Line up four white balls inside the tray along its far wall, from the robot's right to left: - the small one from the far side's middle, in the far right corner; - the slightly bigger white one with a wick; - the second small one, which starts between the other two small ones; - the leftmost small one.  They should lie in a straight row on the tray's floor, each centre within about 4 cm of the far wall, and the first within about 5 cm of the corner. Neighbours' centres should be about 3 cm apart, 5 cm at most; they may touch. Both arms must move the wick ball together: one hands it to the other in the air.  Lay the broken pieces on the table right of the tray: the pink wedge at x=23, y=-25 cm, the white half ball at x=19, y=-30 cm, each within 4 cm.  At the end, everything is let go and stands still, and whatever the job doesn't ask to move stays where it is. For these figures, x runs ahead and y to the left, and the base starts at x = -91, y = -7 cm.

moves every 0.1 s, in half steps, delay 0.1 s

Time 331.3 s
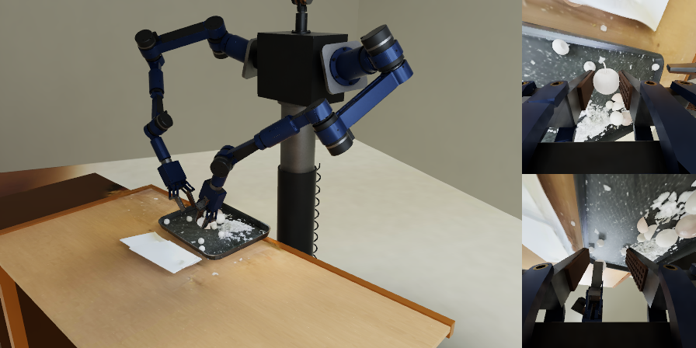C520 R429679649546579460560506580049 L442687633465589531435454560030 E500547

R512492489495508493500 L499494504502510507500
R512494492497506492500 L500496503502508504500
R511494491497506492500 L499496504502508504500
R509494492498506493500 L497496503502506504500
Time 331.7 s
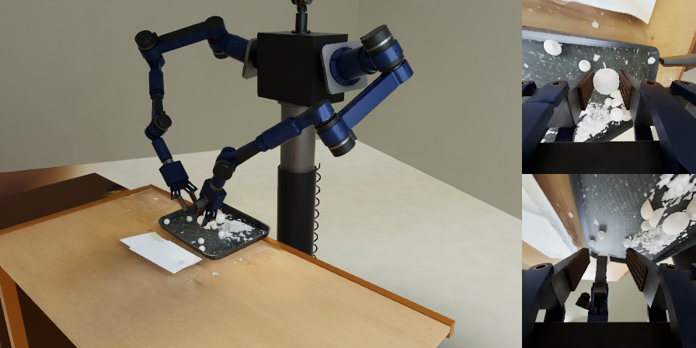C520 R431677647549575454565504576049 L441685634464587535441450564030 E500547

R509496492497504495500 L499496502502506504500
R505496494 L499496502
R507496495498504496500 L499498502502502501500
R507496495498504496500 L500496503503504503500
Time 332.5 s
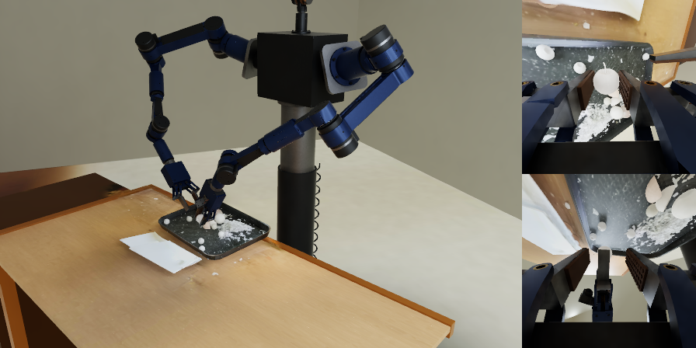C520 R434676644550570449570502572049 L441684635462584539448446566030 E500547

R505498497497502497500 L500498503502504501500
R503498497 L500498500
R503498497500502497500 L500498500500502503500
R503498497 L500498500
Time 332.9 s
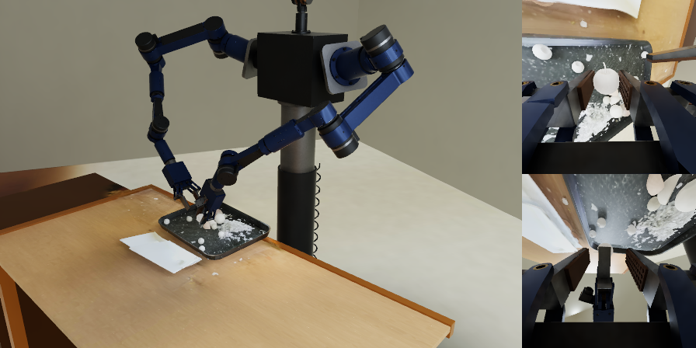C520 R435675643551568448571501571049 L441684635462583541450445567030 E500547

R504498498498502499500 L500498500502502501500
R504498498 L499498502
R503498497500502497500 L499498502500502500500
R503496497
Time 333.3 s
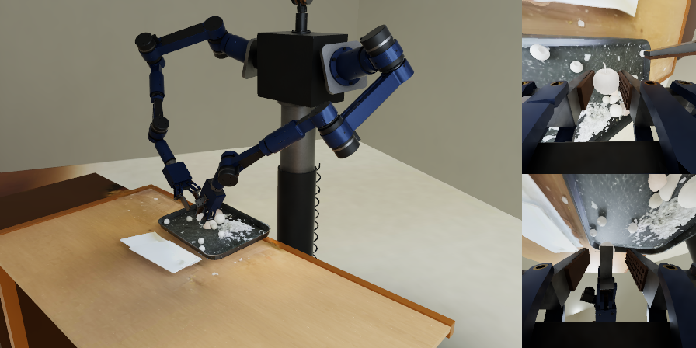C520 R436675643551567446572501569049 L441684636462583542452444568030 E500547

R504498498498502499500 L499498502502502501500
R503498497 L500498503500504503500
R503498497498502499500 L500498500
L500498500
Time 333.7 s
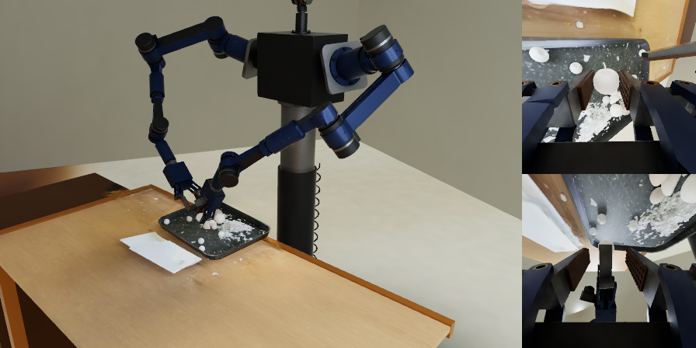C520 R436675642551566445573501568049 L440683636462582543454443568030 E500547

hold
hold
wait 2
R505506494
R511512488
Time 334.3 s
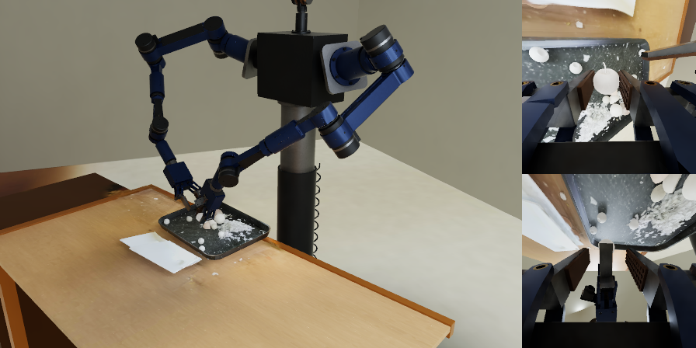C520 R437675642551566445573500568049 L440683636462582543454443568030 E500547

R511512488
R509512489
R509510489
R508508491
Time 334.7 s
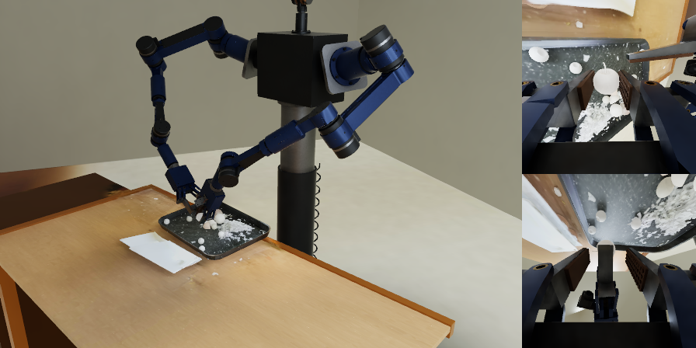C520 R439677639551566445573500568049 L440683636462582543454443568030 E500547

R507506492
R505506494
R505508494
R505506494
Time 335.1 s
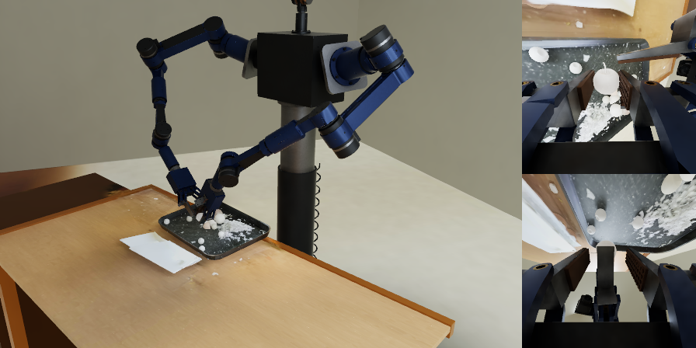C520 R440679638551566445573500568049 L440683636462582543454443568030 E500547

R505504494
R505504494
R504504495
R504504495
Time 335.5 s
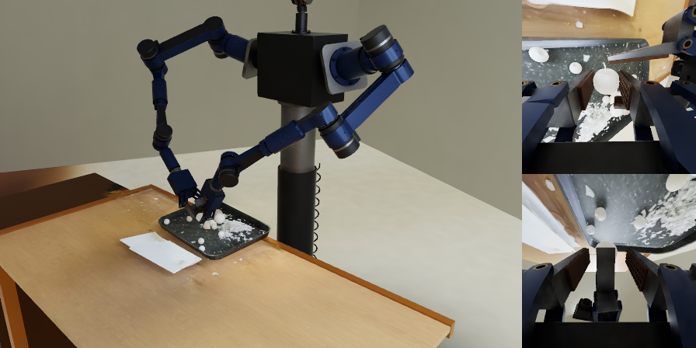C520 R441680636551566445573500568049 L440683636462582543454443568030 E500547

R505504497
R503502497
R503502497
R503502497
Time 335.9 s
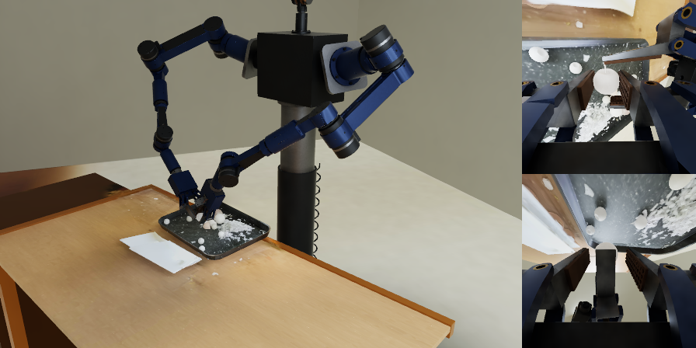C520 R442681636551566445573500568049 L440683636462582543454443568030 E500547

R503502497
R501502498
R504502498
R503502497
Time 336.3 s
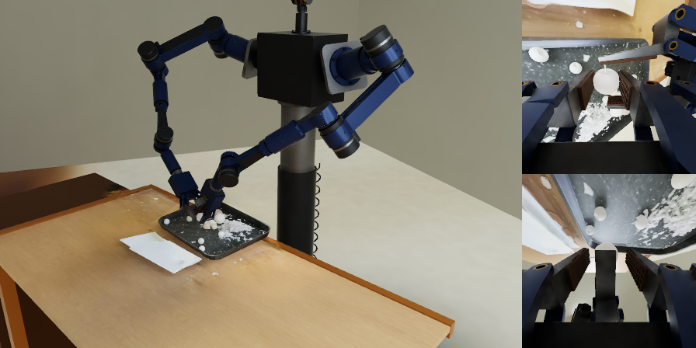C520 R442682635551566445573500568049 L440683636462582543454443568030 E500547

R503502497
R503502497
R503502497
R503502497
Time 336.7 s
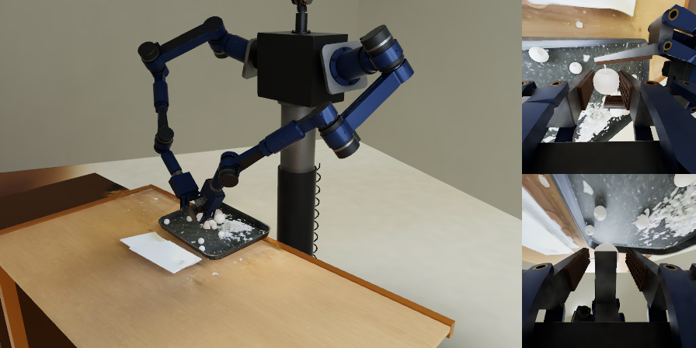C520 R443683634551566445573500568049 L440683636462582543454443568030 E500547

hold
hold
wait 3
R500500500500500500494
R500500500501500498494
